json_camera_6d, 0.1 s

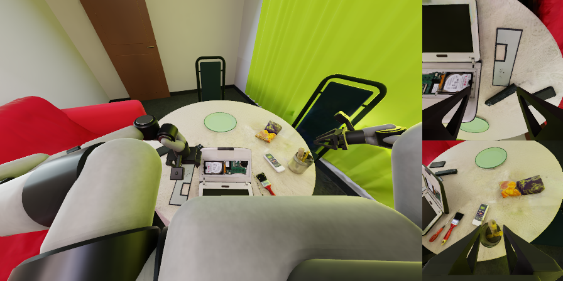R 498 0 550, -55 12 83, 75 -37 55, 41. L -106 110 517, 3 70 72, -100 0 4, 89. Base. Camera 602, -1 -70 -71
{"right": {"position": [0.498, 0.000, 0.550], "rotation": [-0.377, -0.919, -0.113, 0.746, -0.373, 0.551], "gripper": 0.041}, "left": {"position": [-0.106, 0.110, 0.517], "rotation": [-0.025, 0.717, -0.696, -0.999, 0.002, 0.038], "gripper": 0.089}, "base": [0.000, 0.000, 0.000]}

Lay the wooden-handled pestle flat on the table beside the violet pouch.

{"right": {"position": [0.498, 0.007, 0.556], "rotation": [-0.419, -0.900, -0.118, 0.717, -0.408, 0.565], "gripper": 0.042}, "left": {"position": [-0.106, 0.110, 0.517], "rotation": [-0.025, 0.717, -0.696, -0.999, 0.002, 0.038], "gripper": 0.089}, "base": [0.000, 0.000, 0.000]}
